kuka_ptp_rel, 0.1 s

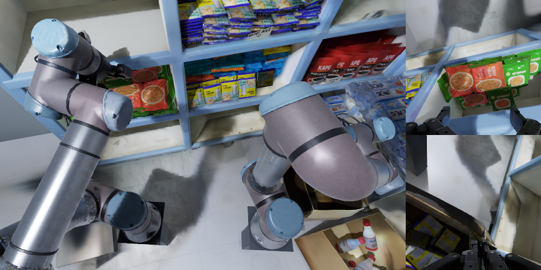R joints 24 -92 134 -118 -68 -16, 338 -447 404, 25 34 -91, 74 53 40, 10. L joints 73 -126 113 -103 -81 -15, 376 315 753, 48 1 -88, -1 100 1, 88. Camera -155 -2 1346, 48 3 -87, 5 -100 0

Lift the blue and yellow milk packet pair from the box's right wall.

R: PTP_REL {A1 -0.21, A2 -0.17, A3 0.14, A4 0.03, A5 0.25, A6 -0.19}
R: GRIP(0.0)
